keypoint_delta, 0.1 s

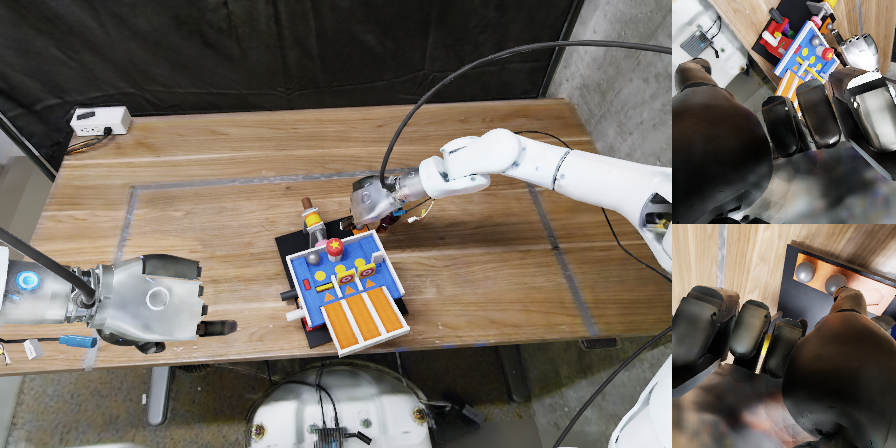R 68 786 516, 5 97 26, 99 0 -17, 44, tips -22 -139 240, -20 -193 242, 3 -143 142, 23 -147 143, 40 -148 124. L -189 531 192, -10 96 28, 94 -1 34, 71, tips -52 128 234, -53 210 234, -19 151 138, 1 153 133, 18 163 120. Camera 875, 0 83 55, 100 0 0

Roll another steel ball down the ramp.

R502511500496501501505500499t500500500i500500500m500500500r500500500 L500500500504500502496500498t500501500i500500500m500500500
